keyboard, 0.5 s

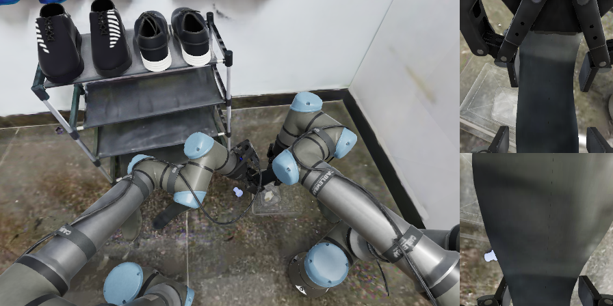R 147 747 416, -16 97 -20, 24 -16 -96, 68. L 91 751 401, 62 78 7, 30 -15 -94, 74. Camera 1007, -1 82 57, 100 1 0

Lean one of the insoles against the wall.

R> x40 L> a28 r51 s2 z11
